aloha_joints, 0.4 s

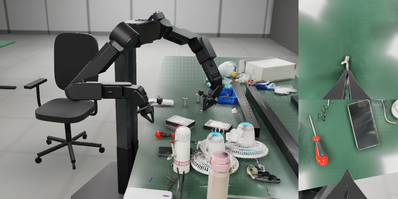R joints 34 32 21 -131 -14 -26 59, 284 -220 137, 45 8 -89, 17 -99 0, 0. L joints 52 -52 -107 67 -32 -36 44, 387 368 13, -34 -37 -87, -74 68 0, 3. Torso joints 11. Base. Camera 974 -1625 828, -42 84 -34, 89 45 0
[0.904, -0.904, -1.865, 1.178, -0.558, -0.623, 0.774, 0.03, 0.596, 0.567, 0.362, -2.289, -0.249, -0.446, 1.034, 0.00, 0.011, 0.000, 0.000, 0.000]

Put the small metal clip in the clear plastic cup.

[0.909, -0.906, -1.865, 1.196, -0.558, -0.633, 0.768, 0.00, 0.596, 0.567, 0.362, -2.289, -0.249, -0.446, 1.034, 0.00, 0.011, 0.000, 0.000, 0.000]
